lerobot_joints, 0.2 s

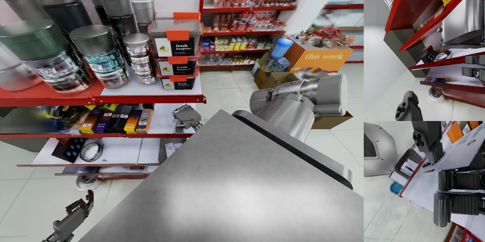R joints -133 90 -140 122 -115 -52 -99, 339 -308 427, 16 12 -98, -75 67 -4, 0, tips -61 -82 122, -60 -95 119, -32 -88 82, -6 -90 64. L joints -110 -68 -136 3 -48 -70 58, 491 431 182, 85 45 -28, 40 -89 -22, 129, tips -62 47 147, -94 191 126, -74 219 119, -11 105 32. Torso joints 231. Base. Head -45 55. Camera 43 -43 1012, 42 -40 -81, -70 -71 -2
{"right_j1.pos": -133.0, "right_j2.pos": 89.8, "right_j3.pos": -139.8, "right_j4.pos": 122.0, "right_j5.pos": -115.3, "right_j6.pos": -51.9, "right_j7.pos": -99.0, "right_grip.pos": 0, "right_thumb_x.pos": -61.2, "right_thumb_y.pos": -81.8, "right_thumb_z.pos": 122.1, "right_index_x.pos": -60.1, "right_index_y.pos": -94.9, "right_index_z.pos": 119.1, "right_middle_x.pos": -31.6, "right_middle_y.pos": -87.6, "right_middle_z.pos": 81.9, "right_ring_x.pos": -5.5, "right_ring_y.pos": -90.2, "right_ring_z.pos": 64.4, "left_j1.pos": -110.1, "left_j2.pos": -68.4, "left_j3.pos": -136.1, "left_j4.pos": 3.1, "left_j5.pos": -48.1, "left_j6.pos": -70.3, "left_j7.pos": 58.1, "left_grip.pos": 100, "left_thumb_x.pos": -62.1, "left_thumb_y.pos": 47.3, "left_thumb_z.pos": 146.6, "left_index_x.pos": -94.4, "left_index_y.pos": 191.3, "left_index_z.pos": 126.1, "left_middle_x.pos": -73.7, "left_middle_y.pos": 219.0, "left_middle_z.pos": 119.2, "left_ring_x.pos": -11.1, "left_ring_y.pos": 104.7, "left_ring_z.pos": 32.1, "t1.pos": 230.5, "forward.pos": 0.0, "left.pos": 0.0, "turn_left.pos": 0.0, "pan.pos": -44.9, "tilt.pos": 54.9}

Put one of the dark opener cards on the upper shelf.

{"right_j1.pos": -132.5, "right_j2.pos": 90.4, "right_j3.pos": -139.2, "right_j4.pos": 123.5, "right_j5.pos": -110.6, "right_j6.pos": -50.7, "right_j7.pos": -102.0, "right_grip.pos": 0, "right_thumb_x.pos": -60.9, "right_thumb_y.pos": -81.9, "right_thumb_z.pos": 122.0, "right_index_x.pos": -60.0, "right_index_y.pos": -94.6, "right_index_z.pos": 118.7, "right_middle_x.pos": -31.7, "right_middle_y.pos": -87.4, "right_middle_z.pos": 81.2, "right_ring_x.pos": -5.6, "right_ring_y.pos": -90.1, "right_ring_z.pos": 63.9, "left_j1.pos": -110.1, "left_j2.pos": -68.4, "left_j3.pos": -136.1, "left_j4.pos": 3.1, "left_j5.pos": -48.1, "left_j6.pos": -70.3, "left_j7.pos": 58.1, "left_grip.pos": 100, "left_thumb_x.pos": -61.6, "left_thumb_y.pos": 47.1, "left_thumb_z.pos": 146.6, "left_index_x.pos": -94.6, "left_index_y.pos": 191.6, "left_index_z.pos": 126.0, "left_middle_x.pos": -73.6, "left_middle_y.pos": 218.8, "left_middle_z.pos": 119.3, "left_ring_x.pos": -11.1, "left_ring_y.pos": 104.7, "left_ring_z.pos": 32.2, "t1.pos": 230.5, "forward.pos": -0.1, "left.pos": 0.0, "turn_left.pos": 0.0, "pan.pos": -44.8, "tilt.pos": 54.9}
